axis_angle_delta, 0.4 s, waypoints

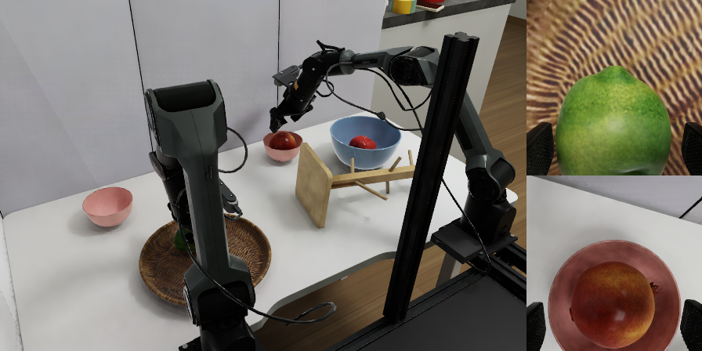R 543 -148 121, 46 13 -88, 28 -96 0, 82. L 302 233 55, 13 -17 -98, -99 -1 -13, 77. Camera -439 485 733, 72 -41 -56, -50 -87 0

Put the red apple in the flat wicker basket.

right position: 0.1 0.1 -6.5; rotation: -0.56 0.79 0.25 0.5
left position: -0.6 0.9 5.9; rotation: -0.61 0.02 0.79 2.8; gripper: 7.8
